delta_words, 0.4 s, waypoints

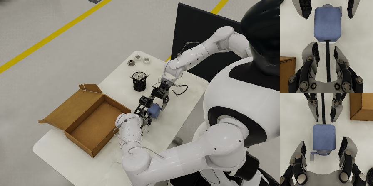R 84 1053 772, -41 68 -61, -83 0 56, 83. L 40 1073 715, 42 66 62, 82 0 -57, 37. Camera 1126, 0 77 64, 100 0 0

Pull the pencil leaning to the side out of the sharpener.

R left 8 down 18 near 10 tipaway 0 open 1 L left 8 down 3 near 16 tipaway 6 tipright 4 close 3
